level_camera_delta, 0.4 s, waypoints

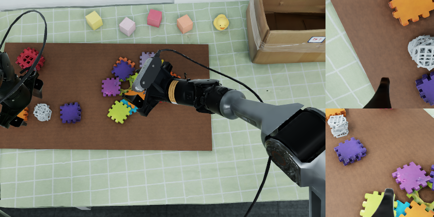R -71 852 372, -75 56 35, 43 2 90, 69. L -328 856 312, 0 100 -1, 38 0 93, 70. Camera 971, 0 94 34, 100 0 0

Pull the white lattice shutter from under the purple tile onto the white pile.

R500500500500500500501 L502485486499500500501
